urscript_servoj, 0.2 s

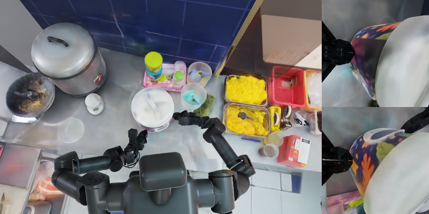R joints -13 -37 33 -88 17 -1 42, 455 -114 84, 37 61 -70, 91 -8 42, 0. L joints -35 54 -96 -115 73 -11 44, 345 85 83, 65 -33 -69, -25 -94 22, 0. Camera 67 3 1452, 31 -2 -95, -3 -100 1
servoj([-0.2191, -0.6388, 0.5715, -1.5366, 0.2935, -0.0107, 0.7273]) # right
rq_move(255) # right
servoj([-0.6080, 0.9509, -1.6741, -2.0009, 1.2771, -0.1997, 0.7608]) # left
rq_move(255) # left

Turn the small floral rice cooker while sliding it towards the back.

servoj([-0.1839, -0.6196, 0.5592, -1.6130, 0.2698, 0.0622, 0.7292]) # right
servoj([-0.6467, 0.9903, -1.6690, -2.0057, 1.2641, -0.1681, 0.7200]) # left
